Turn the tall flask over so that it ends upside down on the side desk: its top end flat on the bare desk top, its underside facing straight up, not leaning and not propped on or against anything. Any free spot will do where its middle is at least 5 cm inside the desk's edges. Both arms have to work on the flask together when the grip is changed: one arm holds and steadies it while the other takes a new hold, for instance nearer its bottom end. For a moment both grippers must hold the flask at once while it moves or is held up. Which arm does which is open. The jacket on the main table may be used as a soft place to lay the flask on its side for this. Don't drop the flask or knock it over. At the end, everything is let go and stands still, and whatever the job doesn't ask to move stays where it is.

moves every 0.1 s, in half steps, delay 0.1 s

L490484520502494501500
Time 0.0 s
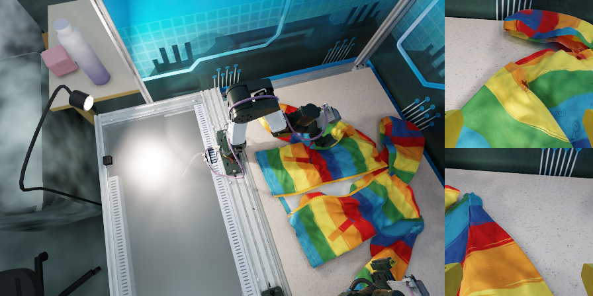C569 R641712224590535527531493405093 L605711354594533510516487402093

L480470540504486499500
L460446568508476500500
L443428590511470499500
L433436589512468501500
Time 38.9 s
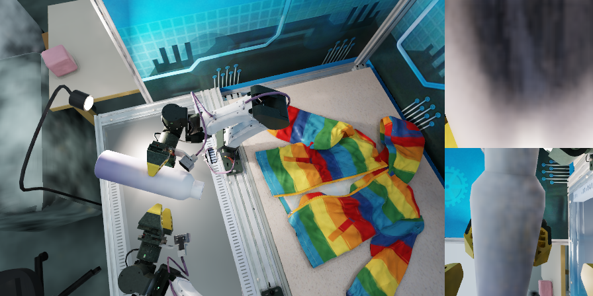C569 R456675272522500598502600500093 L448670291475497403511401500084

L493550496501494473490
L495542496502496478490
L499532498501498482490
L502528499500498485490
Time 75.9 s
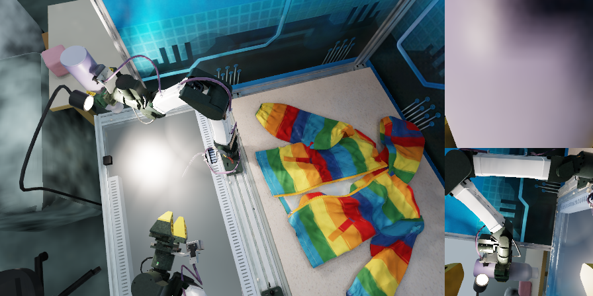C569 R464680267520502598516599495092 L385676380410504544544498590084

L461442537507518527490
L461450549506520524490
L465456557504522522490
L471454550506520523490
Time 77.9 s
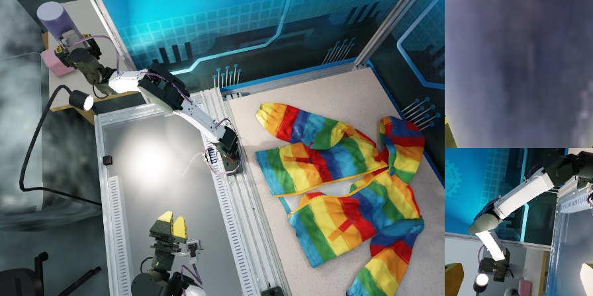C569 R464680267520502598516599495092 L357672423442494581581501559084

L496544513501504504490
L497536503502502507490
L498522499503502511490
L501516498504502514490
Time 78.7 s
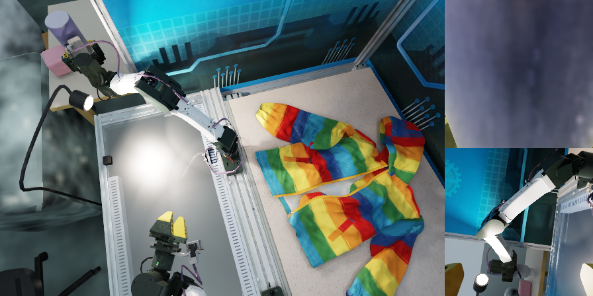C569 R464680267520502598516599495092 L356685426443499582582498557084

L503538497500502500490
L503538497500504500490
L503540497498504499490
L503542497499502498490
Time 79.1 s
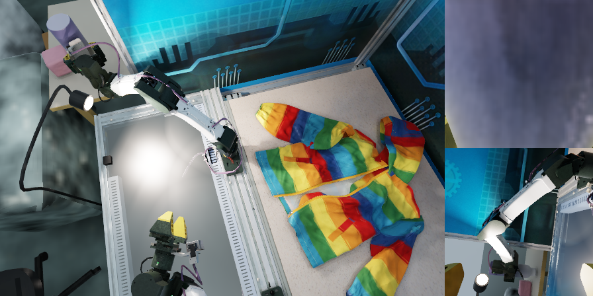C569 R464680267520502598516599495092 L355687427443501582582497557084

L503542497
L503540497499502498490
L503542497497502495490
L503546497497504495490
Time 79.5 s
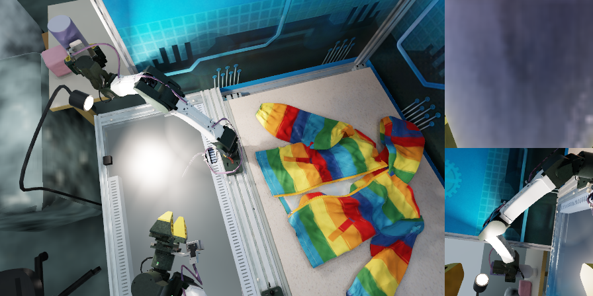C569 R464680267520502598516599495092 L355689427443502582582497557084

L503546497497504495490
L503546497497502495490
L503546497497502495490
L503546497497502495490
L503546497497504495490
L503546497497504495490
L503544497497502495490
L503544497497502495490
L503544497497502495490
L503544497497502495490
L503544497497502495490
L503544497497502495490
L502542499496502493490
L501542498496502493490
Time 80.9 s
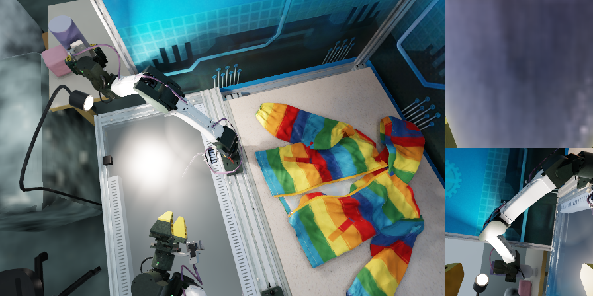C569 R464680267520502598516599495092 L356689427443500582582498557084

L501542498496502491490
L501542498496502491490
L501542498494502490490
L501542498494502490490
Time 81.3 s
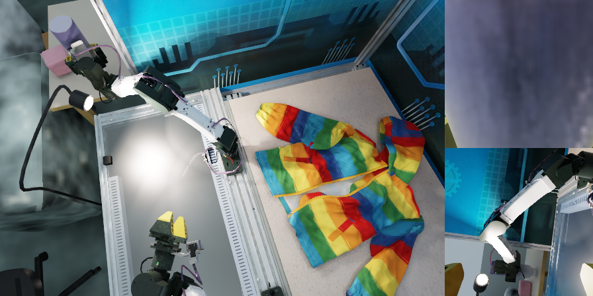C569 R464680267520502598516599495092 L356689427443499582582498557084

L501542498494502490490
L501540498494502490490
L501542498494502490490
L501542498494502490490
L500500500500500500490
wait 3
L499516496498500493514
L497530495495500488511
L502530484495500488510
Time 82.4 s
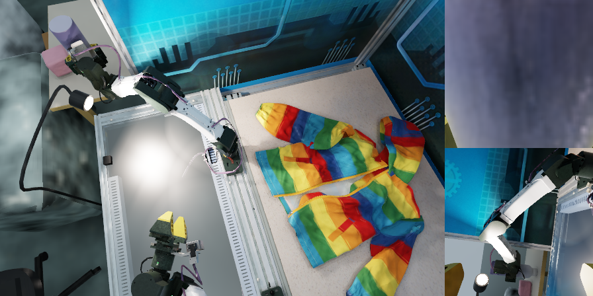C569 R464680267520502598516599495092 L356688427443499582582499557088

L508536473494500486500
L523538455492502483500
L533526435494502484500
L538496424496500491500
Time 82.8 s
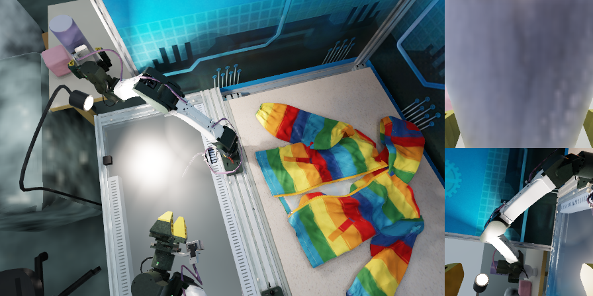C569 R464680267520502598516599495092 L358695424444503583583496556092

L537462429
L536454446
L533464464
L530482469
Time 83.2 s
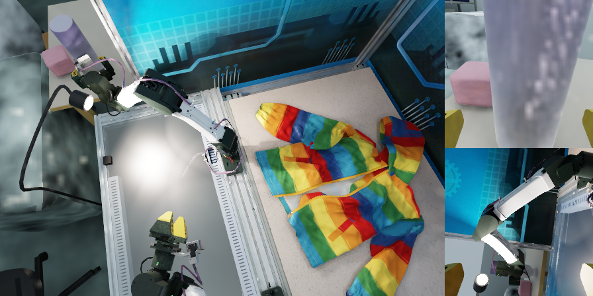C569 R464680267520502598516599495092 L363693414443502582582496557092

L527496472498504493500
L523498471498502493500
L520494472498502493500
L520490474498500493500
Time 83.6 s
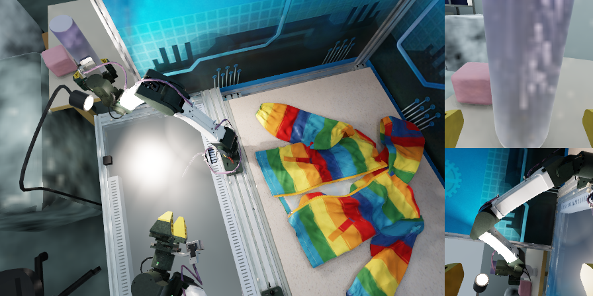C569 R464680267520502598516599495092 L366693411444501583583497556092

L519488478498500493500
L517488478498500493500
L514490479498500493500
L512496480496500491500
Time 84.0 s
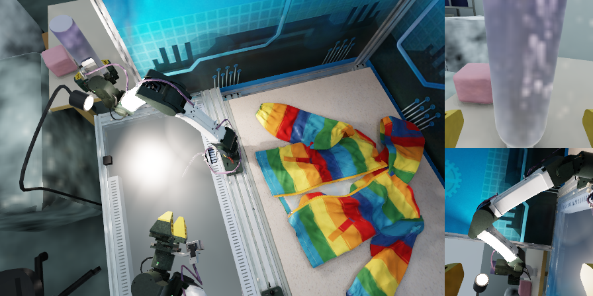C569 R464680267520502598516599495092 L368692409444501583583497556092

L509498484496500491500
L508498488496502491500
L508498488496502491500
L508498488496500491500
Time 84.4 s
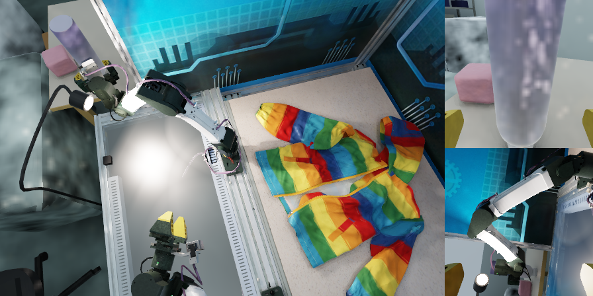C569 R464680267520502598516599495092 L368692409444500583583497556092

L508498488496500491500
L508498488496500491500
L508498488496500491500
L508498488496500491500
L507498490496500491500
L505500491496500491500
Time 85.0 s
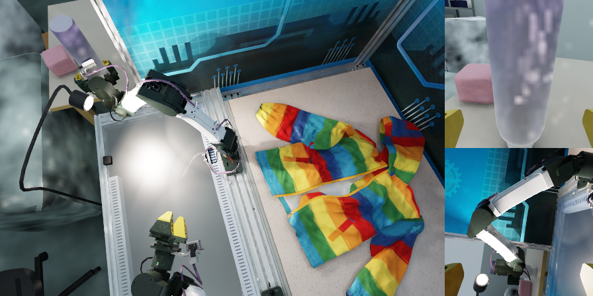C569 R464680267520502598516599495092 L368691408444500583583497556092

L504510495497500489500
L503522497496500486500
L501526496496500486500
L501526496496500486500
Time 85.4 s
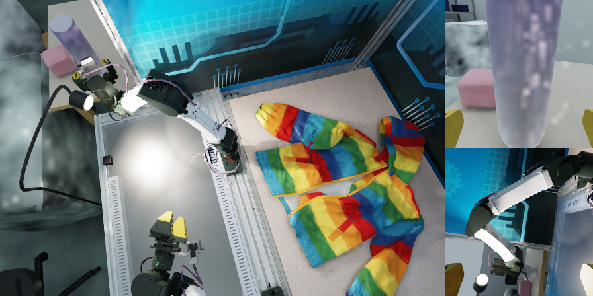C569 R464680267520502598516599495092 L369688407444499583583499556092

L501526496496500486500
L501526496496500486500
L501526496496500486500
L502524499496500486500
L502520499497500489500
L502512501498500493500
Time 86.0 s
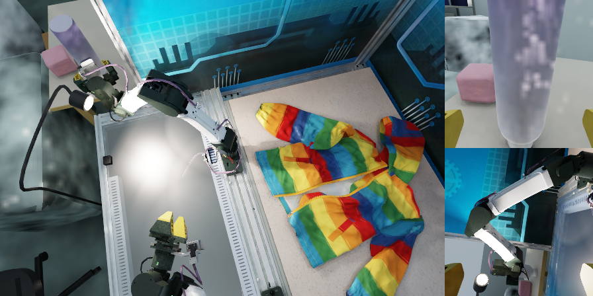C569 R464680267520502598516599495092 L369691407444502583583496556093

L502504501
hold
hold
hold
